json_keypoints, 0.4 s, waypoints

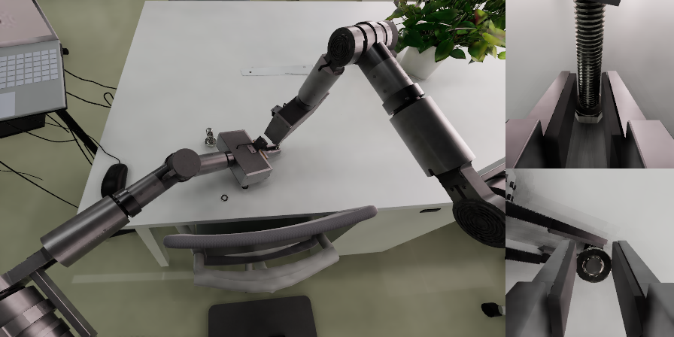R 605 -39 70, 20 18 -96, 67 -74 0, 18. L 601 -33 18, 39 -85 -34, -91 -42 0, 11. Camera 207 97 560, 52 -9 -85, -10 -99 5
{"right": {"points": [581.2, -60.2, 186.1, 592.0, -24.9, 70.4, 617.4, -53.0, 70.4]}, "left": {"points": [553.7, 69.5, 59.1, 586.5, -39.6, 18.4, 615.0, -26.6, 18.4]}}

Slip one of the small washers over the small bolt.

{"right": {"points": [580.7, -61.0, 179.4, 592.5, -25.8, 63.9, 616.5, -51.2, 64.0]}, "left": {"points": [554.2, 69.9, 59.2, 590.8, -37.6, 18.8, 611.2, -28.3, 18.8]}}
